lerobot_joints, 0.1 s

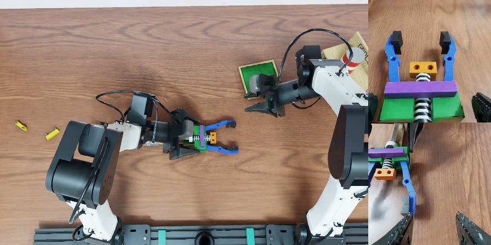R joints 0 115 76 -52 -56 -93, 359 -120 104, 0 82 -57, 100 1 1, 38. L joints -15 110 41 5 64 58, 276 29 54, -2 -91 -40, -100 1 3, 81. Camera 22 31 905, 33 3 -94, 0 -100 -4
{"right_j1.pos": 0.1, "right_j2.pos": 115.2, "right_j3.pos": 76.1, "right_j4.pos": -52.3, "right_j5.pos": -56.2, "right_j6.pos": -93.0, "right_grip.pos": 40, "left_j1.pos": -14.9, "left_j2.pos": 109.7, "left_j3.pos": 41.1, "left_j4.pos": 5.5, "left_j5.pos": 64.0, "left_j6.pos": 58.2, "left_grip.pos": 86}

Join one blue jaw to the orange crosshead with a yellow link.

{"right_j1.pos": 0.1, "right_j2.pos": 115.2, "right_j3.pos": 76.1, "right_j4.pos": -52.3, "right_j5.pos": -56.2, "right_j6.pos": -93.0, "right_grip.pos": 41, "left_j1.pos": -8.0, "left_j2.pos": 100.8, "left_j3.pos": 44.6, "left_j4.pos": -11.6, "left_j5.pos": 66.1, "left_j6.pos": 65.4, "left_grip.pos": 86}
